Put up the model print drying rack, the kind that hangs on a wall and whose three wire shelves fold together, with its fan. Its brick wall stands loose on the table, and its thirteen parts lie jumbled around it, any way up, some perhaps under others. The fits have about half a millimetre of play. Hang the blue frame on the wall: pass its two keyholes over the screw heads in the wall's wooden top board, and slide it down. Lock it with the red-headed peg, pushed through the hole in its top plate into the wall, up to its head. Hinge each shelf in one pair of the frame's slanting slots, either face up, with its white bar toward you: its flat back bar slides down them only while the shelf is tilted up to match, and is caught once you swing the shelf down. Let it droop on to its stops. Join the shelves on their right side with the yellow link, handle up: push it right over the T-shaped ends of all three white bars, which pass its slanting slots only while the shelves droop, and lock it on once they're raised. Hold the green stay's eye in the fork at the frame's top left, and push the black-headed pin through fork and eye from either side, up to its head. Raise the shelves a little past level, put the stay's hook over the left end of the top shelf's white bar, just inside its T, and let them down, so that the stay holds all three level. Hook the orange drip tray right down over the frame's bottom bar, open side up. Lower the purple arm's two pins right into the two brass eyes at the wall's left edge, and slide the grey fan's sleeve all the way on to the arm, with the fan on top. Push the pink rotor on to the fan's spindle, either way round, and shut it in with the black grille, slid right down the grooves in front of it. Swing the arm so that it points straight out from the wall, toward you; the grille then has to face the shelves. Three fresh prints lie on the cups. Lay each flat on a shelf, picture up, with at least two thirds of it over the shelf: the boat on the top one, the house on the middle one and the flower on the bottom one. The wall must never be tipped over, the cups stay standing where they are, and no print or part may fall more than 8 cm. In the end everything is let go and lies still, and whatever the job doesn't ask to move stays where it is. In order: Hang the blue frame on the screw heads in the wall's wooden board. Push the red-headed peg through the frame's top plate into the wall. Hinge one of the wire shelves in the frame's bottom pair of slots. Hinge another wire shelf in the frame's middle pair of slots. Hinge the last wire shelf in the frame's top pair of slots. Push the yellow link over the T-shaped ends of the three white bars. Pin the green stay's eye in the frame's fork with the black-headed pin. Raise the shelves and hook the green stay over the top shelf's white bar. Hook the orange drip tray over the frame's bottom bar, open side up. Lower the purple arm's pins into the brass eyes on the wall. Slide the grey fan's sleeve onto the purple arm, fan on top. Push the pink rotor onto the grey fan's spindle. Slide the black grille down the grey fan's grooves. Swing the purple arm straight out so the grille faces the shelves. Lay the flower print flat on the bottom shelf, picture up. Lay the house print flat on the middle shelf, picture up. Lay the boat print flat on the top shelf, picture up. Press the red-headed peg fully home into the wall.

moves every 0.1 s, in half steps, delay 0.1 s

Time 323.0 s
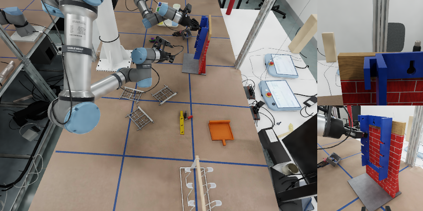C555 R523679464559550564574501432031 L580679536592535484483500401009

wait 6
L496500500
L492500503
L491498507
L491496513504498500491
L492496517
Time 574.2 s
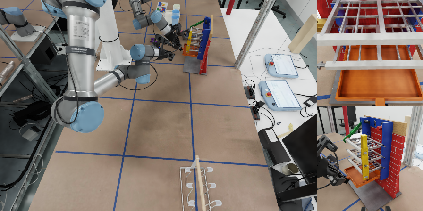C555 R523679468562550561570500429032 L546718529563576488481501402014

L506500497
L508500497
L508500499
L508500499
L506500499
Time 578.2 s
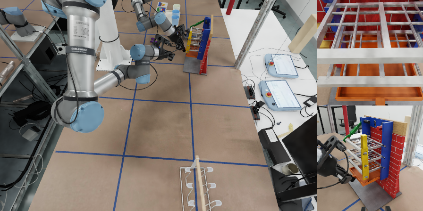C555 R523679468562550561570500429032 L553719528564576488481501402014

L496510498
L496510500
L496510500
L496510500
L498508500
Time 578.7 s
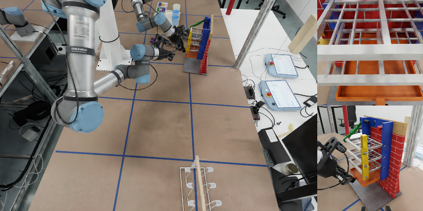C555 R523679468562550561570500429032 L553721527564576488481501402014

L498506500
L498506500
L496504500
L496502500
hold
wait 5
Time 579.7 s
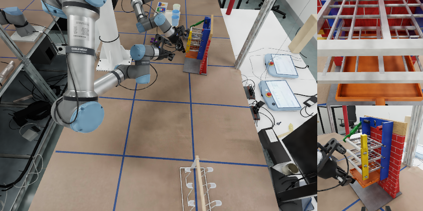C555 R523679468562550561570500429032 L552721527564576488481501402014

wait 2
L502502500
L502504500
L502504500
L502506500
L502504500500500500514
L502504500500500500512
L500502500500500500512
L500502500500500500512
L500502500500500500509
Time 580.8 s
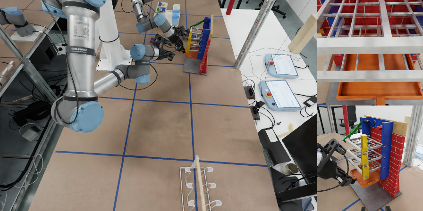C555 R523679468562550561570500429032 L552722528564576488481501402022

hold
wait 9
L488484501
L476468505
L463458510502502502500
L455454515506506501500
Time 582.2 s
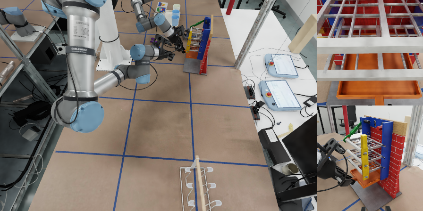C555 R523679468562550561570500429032 L551721528563576488481501402026

L452466524514516502500
L453478532522526501500
L456496539530536503513
L459510545535542504513
L462522551541552503513
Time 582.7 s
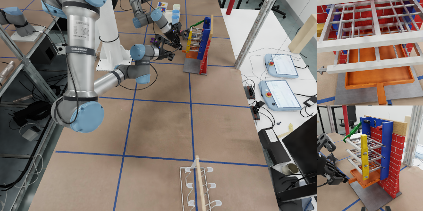C555 R523679468562550561570500429032 L544716531562578489471509405026

L462530557545558505513
L457538565551570504500
L452544572557578506500
L443550585565594507500
L434552596571608508500
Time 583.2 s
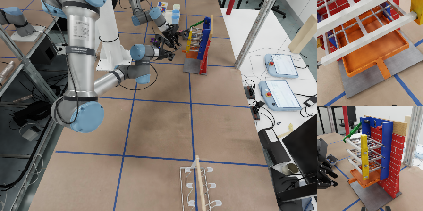C555 R523679468562550561570500429032 L538721540556582490443529423039

L427554605578622509500
L420554614580632511500
L415550616578640511500
L411546621576644511500
L409542621572648514500
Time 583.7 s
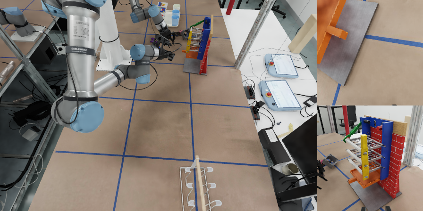C555 R523679468562550561570500429032 L528729556546588491412545487039

L407536621570650514500
L405530620564652515500
L405524620562654515500
L403518620556656516500
L403514620552656518500
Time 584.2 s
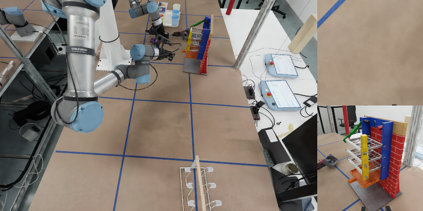C555 R523679468562550561570500429032 L514735574533594494431528567039

L408508611544646519500
L413504601538634518500
L431500580530608515500
L445498563521584512500
L465498542513556509500
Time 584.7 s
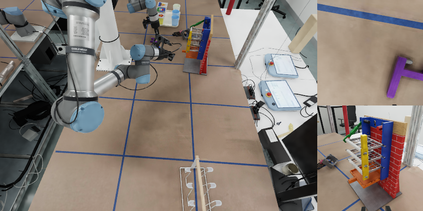C555 R523679468562550561570500429032 L501736589521598496493505600039

L479498527509534505500
L487498514504518504500
L495498507502508502500
L496500502
hold
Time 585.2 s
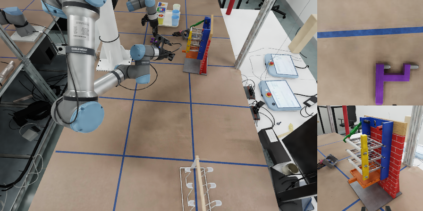C555 R523679468562550561570500429032 L497736593517598498512500599039

hold
hold
L492514503
L487530506
L485542506
L487550506
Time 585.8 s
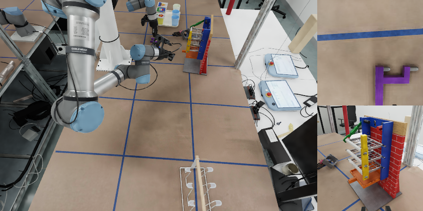C555 R523679468562550561570500429032 L496737594517599498513500599039

L491546505
L494540503
L498532502
L502528502
L504526500
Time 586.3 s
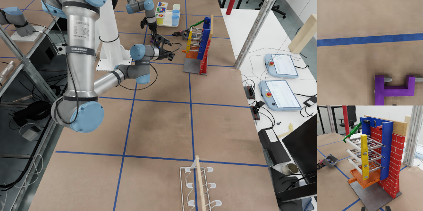C555 R523679468562550561570500429032 L495743594517599498513500599039

L506524497
L504518498500502500462
L504512498500502500462
L504508498500502500462
L502504498
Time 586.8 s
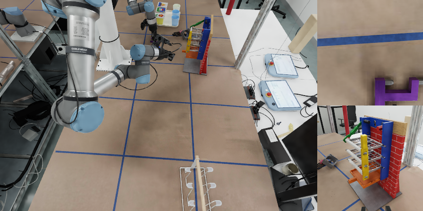C555 R523679468562550561570500429032 L495746594517599498513500599033

L502502498500500500473
L502502500500500498486
L502502500500498498487
L502502502500498498487
hold
hold
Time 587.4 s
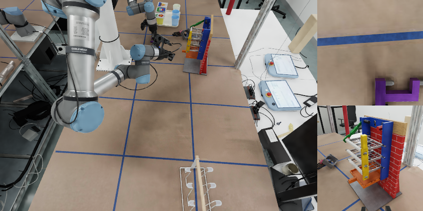C555 R523679468562550561570500429032 L495746594517598497514500599014

hold
hold
hold
L500500502
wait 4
L500484504
L500466504
L500440502
L500416502
L500428502
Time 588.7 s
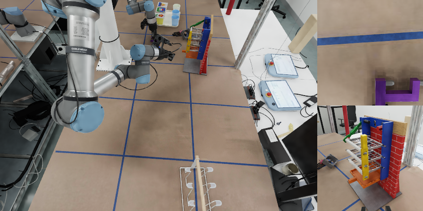C555 R523679468562550561570500429032 L495743594517598498513500599014

L500446502
L500466502
L502482502
L502492502
hold
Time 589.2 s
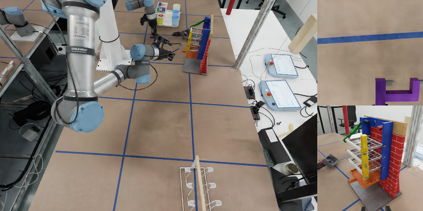C555 R523679468562550561570500429032 L495735594517598498513500599014

hold
L500506500
L500506500
L500506500
L500506500
hold
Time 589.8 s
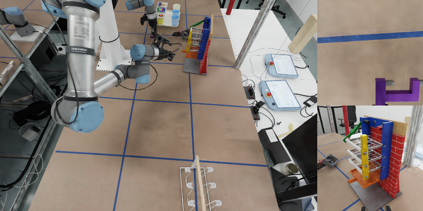C555 R523679468562550561570500429032 L495735594517598498513500599014

hold
hold
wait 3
L525486491495490489490
L552476482487480477490
L595458467477462460490
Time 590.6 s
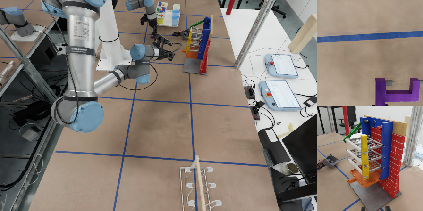C555 R523679468562550561570500429032 L496735594519598497512500599014

L628442455468448445490
L655432446456436435490
L671426442447430428490
L680420439439426426490
L684416439433426425490
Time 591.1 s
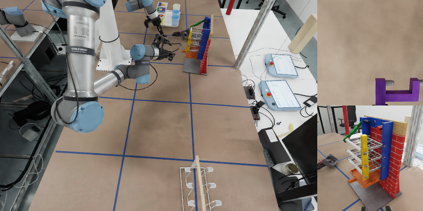C555 R523679468562550561570500429032 L515727587547588490488518598014

L684416439425428426490
L682414441421430426490
L682414441417432427490
L681414443413436429490
L679414445409440430490
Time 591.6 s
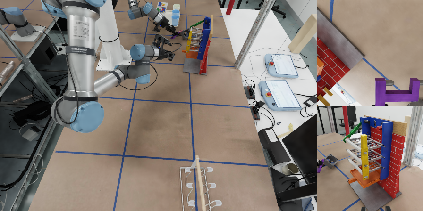C555 R523679468562550561570500429032 L543715578581558486469560574014

L677414446407444430490
L677416448403448431490
L677416448401450431490
L662430453415460439490
L649442461428468450490
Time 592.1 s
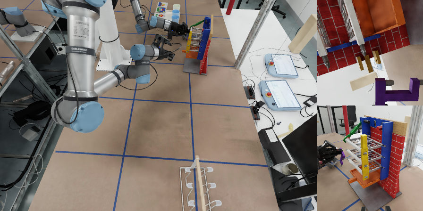C555 R523679468562550561570500429032 L570703569598519494483595527014

L617462470452480465490
L592478479469488477490
L565488489485494488490
L547496493491496493490
L532498496
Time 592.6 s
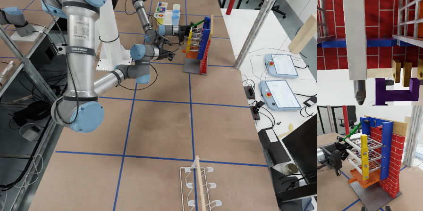C555 R523679468562550561570500429032 L586698564600501502499600501014

L522500499
L514498500
L510498503
L506498501
L504498502
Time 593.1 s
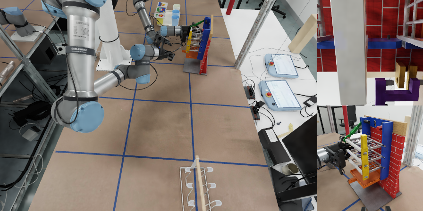C555 R523679468562550561570500429032 L589698564600500503500600500014

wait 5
L502502500
L506502499
L508504499
L510504499
L512504499
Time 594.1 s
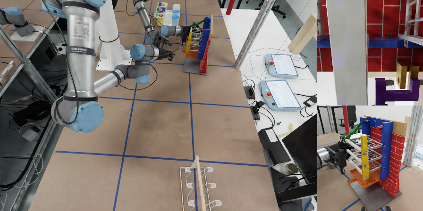C555 R523679468562550561570500429032 L590698564600500503500600500014

L512502499
L510502499
L506502499
L504500500
hold
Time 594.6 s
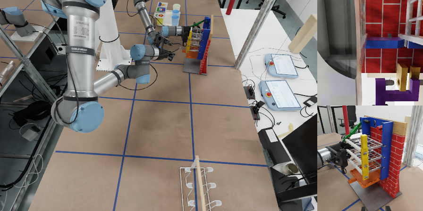C555 R523679468562550561570500429032 L592698564600500503500600500014

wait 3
L500502500
L500504500
L500506500
L500508500
L500508500
L500508500
L498508500
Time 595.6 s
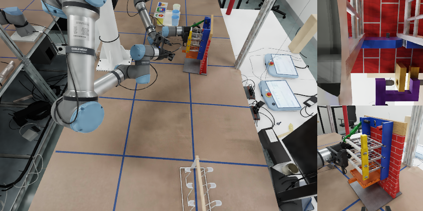C555 R523679468562550561570500429032 L592699564600500503500600500014

L498508500
L498508500
L498508498
L498510498
L498510498
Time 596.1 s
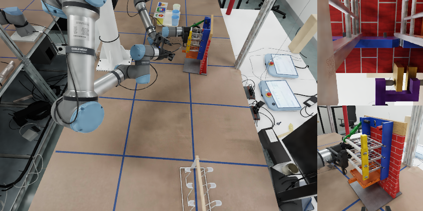C555 R523679468562550561570500429032 L593700564600500503500600500014

L498512500
L498510500
L498510500
L498510500
L498512500
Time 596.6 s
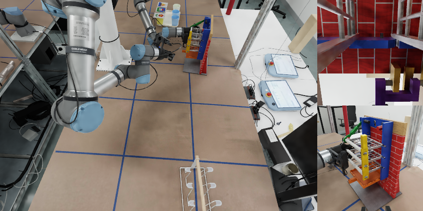C555 R523679468562550561570500429032 L593701564600500503500600500014

L500500500
hold
L498498500
hold
hold
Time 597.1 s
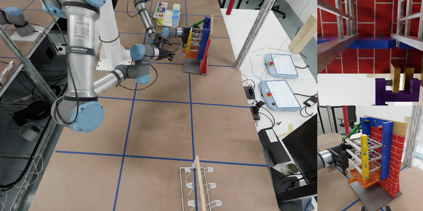C555 R523679468562550561570500429032 L593701563600500503500600500014

hold
hold
hold
hold
hold
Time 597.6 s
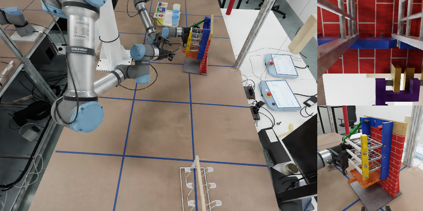C555 R523679468562550561570500429032 L593701564600500503500600500014

L500502500500500500514
hold
hold
hold
hold
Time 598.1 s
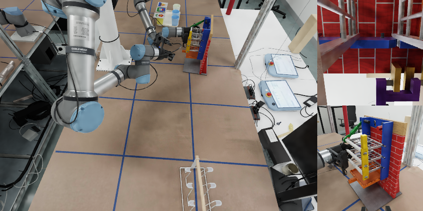C555 R523679468562550561570500429032 L593701564600500503500600500022

L500500500500500498489
L500498498500500498489
L500498498500500498489
hold
hold
